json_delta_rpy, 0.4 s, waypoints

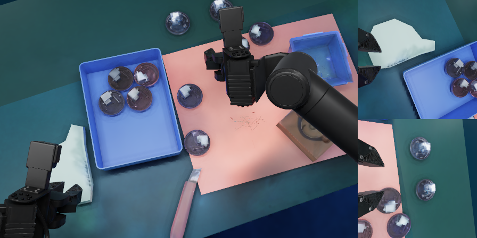R 571 -84 90, 57 8 -82, 16 -99 1, 42. L 236 249 141, 33 -6 -94, -17 -98 0, 25. Camera 148 18 1046, 26 0 -97, 1 -100 0

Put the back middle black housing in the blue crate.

{"right": {"position": {"x": 23.8, "y": -58.6, "z": -18.6}, "rotation": {"roll": 0.9, "pitch": -0.6, "yaw": -8.4}}, "left": {"position": {"x": -0.1, "y": 0.0, "z": -0.1}, "grip": 0.24}}
